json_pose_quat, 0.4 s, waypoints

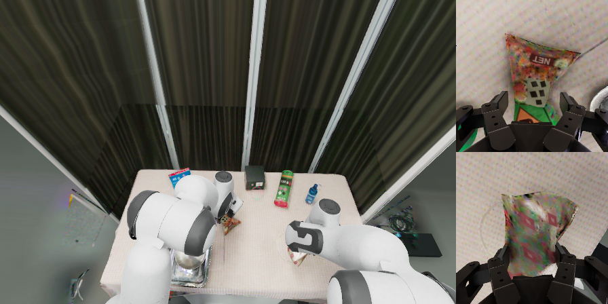R 376 -281 113, 0 -1 -100, -86 -51 0, 56. L 514 86 38, 0 0 -100, -86 51 0, 68. Camera -58 32 1149, 67 5 -74, 9 -100 2
{"right": {"position": [0.376, -0.281, 0.113], "rotation": [0.002, 0.868, -0.496, 0.002], "gripper": 0.056}, "left": {"position": [0.514, 0.086, 0.038], "rotation": [0.001, 0.494, -0.870, -0.001], "gripper": 0.068}}

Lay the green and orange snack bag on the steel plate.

{"left": {"position": [0.518, 0.084, 0.021], "rotation": [0.001, 0.493, -0.870, -0.001]}}
